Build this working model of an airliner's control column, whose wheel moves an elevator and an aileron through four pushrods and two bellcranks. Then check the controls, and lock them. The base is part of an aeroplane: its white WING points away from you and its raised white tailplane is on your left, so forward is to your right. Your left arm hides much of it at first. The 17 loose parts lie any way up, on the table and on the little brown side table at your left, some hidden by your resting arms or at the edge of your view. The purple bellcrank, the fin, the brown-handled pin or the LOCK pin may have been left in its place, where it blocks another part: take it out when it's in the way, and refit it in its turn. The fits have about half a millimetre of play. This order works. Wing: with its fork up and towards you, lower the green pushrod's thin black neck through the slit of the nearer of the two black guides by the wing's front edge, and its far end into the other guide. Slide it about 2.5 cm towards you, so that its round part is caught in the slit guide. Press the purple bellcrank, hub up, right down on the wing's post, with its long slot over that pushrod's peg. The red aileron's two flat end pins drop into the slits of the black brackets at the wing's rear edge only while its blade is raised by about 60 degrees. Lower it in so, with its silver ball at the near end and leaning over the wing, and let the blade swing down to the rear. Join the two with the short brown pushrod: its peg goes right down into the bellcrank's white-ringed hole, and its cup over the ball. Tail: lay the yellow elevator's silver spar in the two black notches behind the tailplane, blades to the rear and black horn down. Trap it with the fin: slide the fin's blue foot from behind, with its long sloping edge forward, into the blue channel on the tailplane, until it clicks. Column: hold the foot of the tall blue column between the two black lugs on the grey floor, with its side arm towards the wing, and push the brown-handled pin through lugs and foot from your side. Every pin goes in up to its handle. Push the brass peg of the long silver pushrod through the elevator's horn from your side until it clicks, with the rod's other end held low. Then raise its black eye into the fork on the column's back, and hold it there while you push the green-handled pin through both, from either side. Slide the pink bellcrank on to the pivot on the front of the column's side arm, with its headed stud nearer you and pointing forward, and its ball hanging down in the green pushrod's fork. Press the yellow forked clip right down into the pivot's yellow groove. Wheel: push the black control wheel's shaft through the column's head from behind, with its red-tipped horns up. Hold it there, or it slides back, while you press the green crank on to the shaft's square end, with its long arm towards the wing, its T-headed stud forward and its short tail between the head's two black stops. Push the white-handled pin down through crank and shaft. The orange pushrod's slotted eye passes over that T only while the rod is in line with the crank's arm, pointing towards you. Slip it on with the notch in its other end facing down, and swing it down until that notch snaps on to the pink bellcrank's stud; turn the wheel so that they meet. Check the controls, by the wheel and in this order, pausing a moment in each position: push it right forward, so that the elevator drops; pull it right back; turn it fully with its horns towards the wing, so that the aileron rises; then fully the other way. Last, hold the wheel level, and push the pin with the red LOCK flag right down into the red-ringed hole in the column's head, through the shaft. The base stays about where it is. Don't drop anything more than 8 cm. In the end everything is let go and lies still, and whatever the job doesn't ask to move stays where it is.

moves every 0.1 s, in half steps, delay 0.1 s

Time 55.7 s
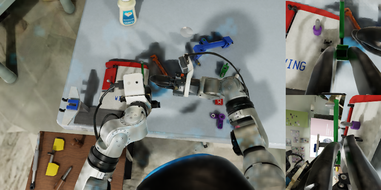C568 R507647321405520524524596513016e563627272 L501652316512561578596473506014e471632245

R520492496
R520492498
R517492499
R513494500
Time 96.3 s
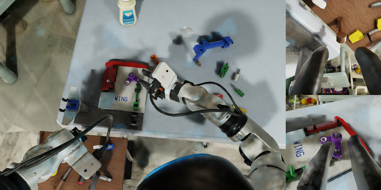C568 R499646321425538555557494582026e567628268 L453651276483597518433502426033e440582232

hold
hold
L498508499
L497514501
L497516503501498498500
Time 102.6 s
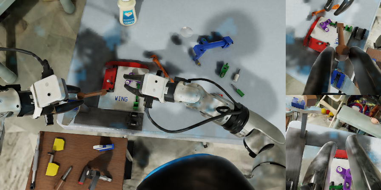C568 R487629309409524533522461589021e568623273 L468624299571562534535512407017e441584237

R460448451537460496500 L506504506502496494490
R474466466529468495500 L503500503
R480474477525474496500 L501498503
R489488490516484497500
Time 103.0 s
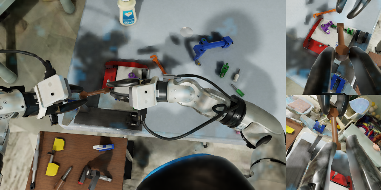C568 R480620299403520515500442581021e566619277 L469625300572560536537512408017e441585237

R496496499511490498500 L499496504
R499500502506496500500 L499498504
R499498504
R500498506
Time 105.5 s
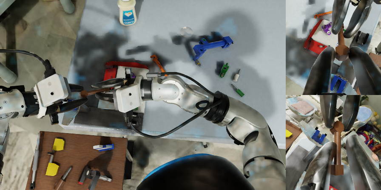C568 R472620299402519510495436577021e557620279 L469625300572559537537512408017e441585237

R485506501
R491504501
R496502501
hold
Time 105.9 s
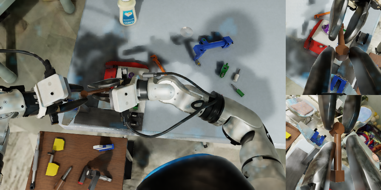C568 R470621299402518510496437577021e556620280 L469625300572559537537512408017e441585237

hold
R499502497500500500479
R499502497500500500479
R499500497500500500491
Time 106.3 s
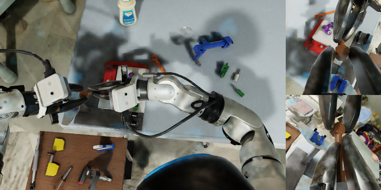C568 R470621299402518510496437577009e556620280 L469625300572559537538512408017e441585237

R499500497500500500492
R499502497500500500492
hold
hold
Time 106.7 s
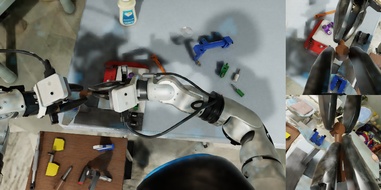C568 R470621299402518510496437577009e556620280 L469625300572559537538512408017e441585237

hold
hold
L501500498500502500514
L501500498500502500510
L500500500500500500507
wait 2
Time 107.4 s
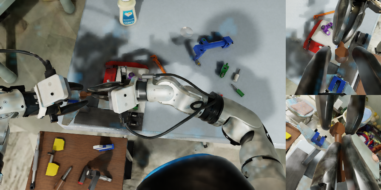C568 R469621299402518510496437577009e555620280 L469625300572559536537512408026e441585237

hold
L492494497
L487490494
L477480488
L469470485
L467466487
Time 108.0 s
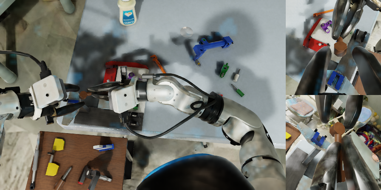C568 R470621299402518510496437577009e555620280 L467623298572559536537511408026e441585236

L467464485
L478474490
L489484496
L498492499
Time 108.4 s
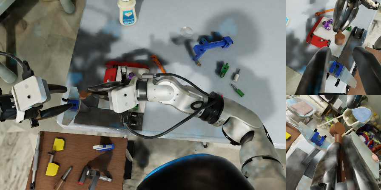C568 R470621299402518510496437577009e555620280 L462619296572559536537511408026e440584234

L500494500
L500494500
L500494500
L500496500
hold
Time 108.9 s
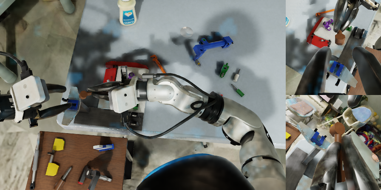C568 R470621299402518510496437577009e555620280 L462619296572559537537511408026e440584234

hold
hold
R503506505498504493492
R505512510498510489492
R514538534493524477492
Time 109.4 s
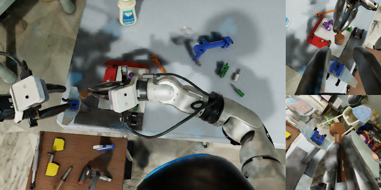C568 R470622300403520511496437578009e556620280 L462618296572559537537512408026e440584234

R523560552491532470492
R533580572489538463492
R538590582488542460492
R535584577489540463492
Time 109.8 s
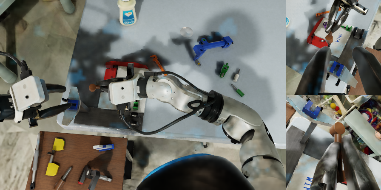C568 R473632309411538526499442582009e555619280 L462618296572559537537512408026e440584234

R531572565493534466492
R524552546494526473492
R518538534495522477492
R510522520497514484492
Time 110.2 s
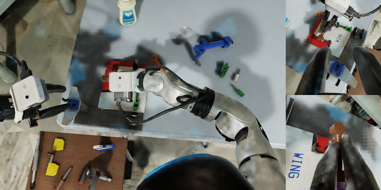C568 R478644319426555539505447584009e551618282 L462618296572559537537512408026e440584234

R506512513499510489492
R502504507502506494492
hold
R497496501
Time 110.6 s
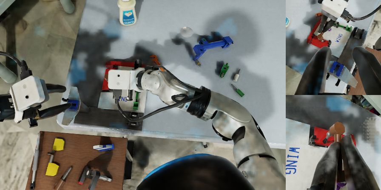C568 R479646321432560542507448585009e549617282 L462618296572559537537512408026e440584234

R497496501
R496496501
R497496501
hold
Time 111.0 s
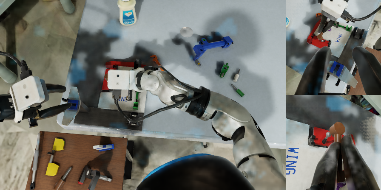C568 R479646321432560543507447585009e549617282 L462618296572559537537512408026e440584234

hold
hold
R498504499501498503492
R498508499503496505492
R500512500
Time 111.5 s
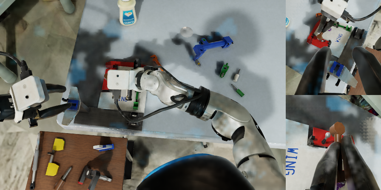C568 R478646321432559543506446584009e549617282 L462618296572559537537512408026e440584234

R502516501
R504514501
R504512501
R503512499
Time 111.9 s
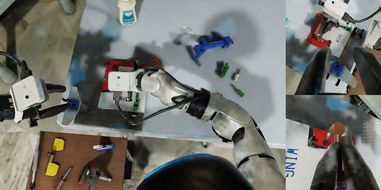C568 R478647321430557543506445584009e549618281 L462618296572559537537512408026e440584234

R503512499
R503512499
R502512501
R502514501
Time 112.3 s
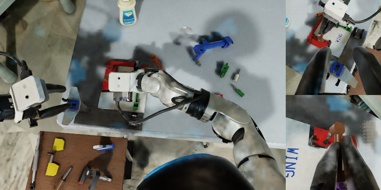C568 R478648321430557543506445584009e549619281 L462618296572559537537512408026e440584234

R503516499
R504518499
R504518499
R503516499
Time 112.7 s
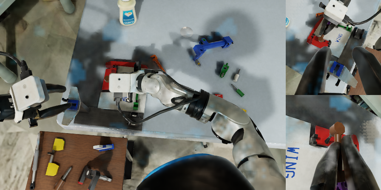C568 R478650321430557543506445584009e549619281 L462618296572559537537512408026e440584234

R504518499
R504514499
R504510499
R504508499
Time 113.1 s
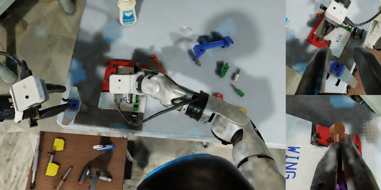C568 R478651321430557543506445584009e549620280 L462618296572559537537512408026e440584234

R504508499
R504508499
R504508499
R504506499
R504506501
R502506501
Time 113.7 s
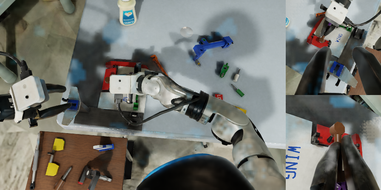C568 R478651321430557543506445584009e549620280 L462618296572559537537512408026e440584234

R502504501
R504504501
R504504499
R503504499
R503504499
hold
R502504501499500497514
R503504499499500497508
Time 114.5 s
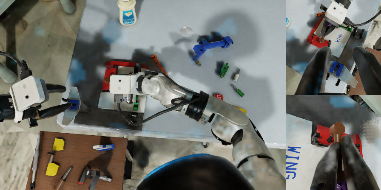C568 R478652321430557542506446584010e549620280 L462618296572559537537512408026e440584234

R502502501500500500505
hold
hold
hold
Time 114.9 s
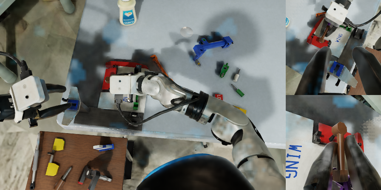C568 R478652321430558542506446584017e549620280 L462618296572559537537512408026e440584234

R507494498
R512488496
R521478488
R523470482
R522460478
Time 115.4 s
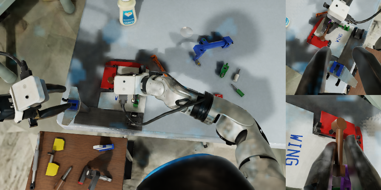C568 R483652320432559543506446584017e552620280 L462618296572559537537512408026e440584234

R517456474501496504500
R504466480501496504500
R494476487501496504500
R489486494500496506500
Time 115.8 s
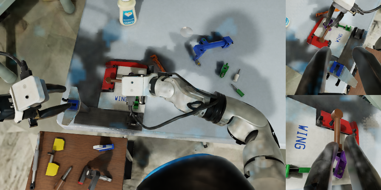C568 R487648318433560544506445584017e558619280 L462618296572559537537512408026e440584234

R489486496500496506500
R491486497503498505500
R492488497
R492488497
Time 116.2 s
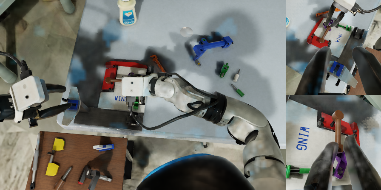C568 R487647317432559543506446584017e558619280 L462618296572559537537512408026e440584234

R494492500
R496494501
R496496501
hold
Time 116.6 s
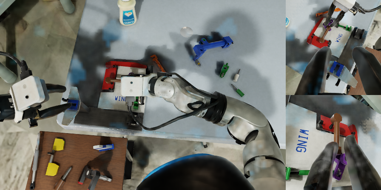C568 R486646317431558543506445583017e558619280 L462618296572559537537512408026e440584234

hold
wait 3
Le499502502
L501502503e499504502
L501508504501500498500e499510504
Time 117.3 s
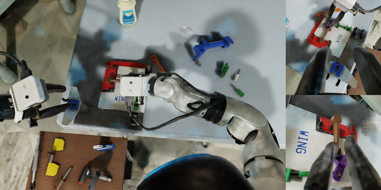C568 R486646317431558543506445583017e558619280 L462618296572558537537512408026e440584234

L501514504501500496500e498518506
L502516507502500494500e498524506
L501516509504500493500e496528505
L499516510507498492500e497532503
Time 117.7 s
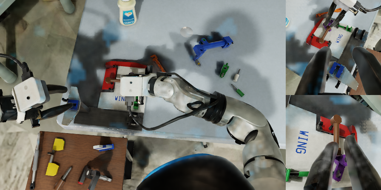C568 R486646317431558543506445583017e558619280 L462621297574556537538511408026e440587234

L495518509508496490500e496536499
L491518508508492488500e497540497
L485520508509490486500e496544492
L479520506511486487500e498544489
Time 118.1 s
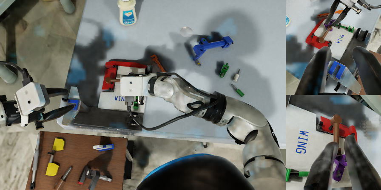C568 R486646317431558543506445583017e558619280 L461626298576550541542509410026e439594234

L472520503511482487500e498546482
L463522496509478486500e499546477
L456524492509474486500e500546475
L448526487506472487500e502542469
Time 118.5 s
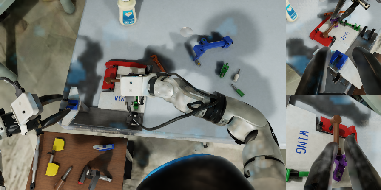C568 R486646317431558543506445583017e558619280 L456632297575541552554507416026e439603230

L441528480506470489500e503538467
L437530473505468491500e503536465
L436530464503468492500e505532460
L437528462502468494500e505528461
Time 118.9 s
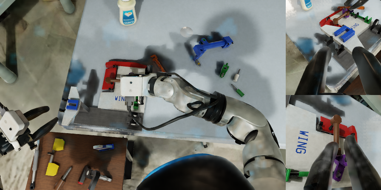C568 R486646317431558543506445583017e558619280 L445638293566535566570503428026e439610224

L439526461501470496500e506522464
L444526458499472497500e506518464
L453524459498476499500e505514466
L460520461498480499500e506510470
